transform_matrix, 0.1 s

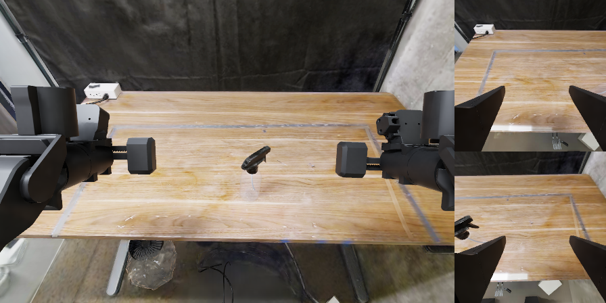R 353 -259 269, 75 -3 -66, -3 -100 0, 86. L 353 250 285, 79 0 -61, 0 -100 0, 86. Camera 29 28 621, 69 1 -72, 1 -100 0
right matrix: 0.656 -0.034 0.754 0.353 -0.023 -0.999 -0.025 -0.259 0.754 -0.001 -0.657 0.269; gripper: 0.086
left matrix: 0.611 0.000 0.792 0.353 0.003 -1.000 -0.002 0.250 0.792 0.004 -0.611 0.285; gripper: 0.086

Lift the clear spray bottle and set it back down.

left matrix: 0.611 -0.026 0.791 0.357 -0.013 -1.000 -0.023 0.244 0.792 0.004 -0.611 0.282
